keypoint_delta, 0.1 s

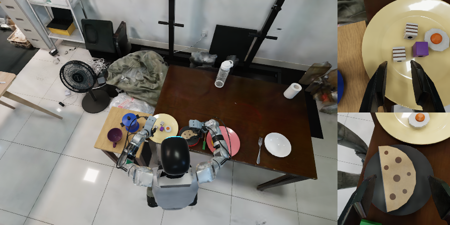R 140 1087 468, -69 73 2, 4 0 100, 76. L -109 1099 504, 36 68 64, 88 0 -48, 32. Camera 1163, 0 87 49, 100 0 0

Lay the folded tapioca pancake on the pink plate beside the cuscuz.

R492526508513502479493504487 L500500500504500498496500502
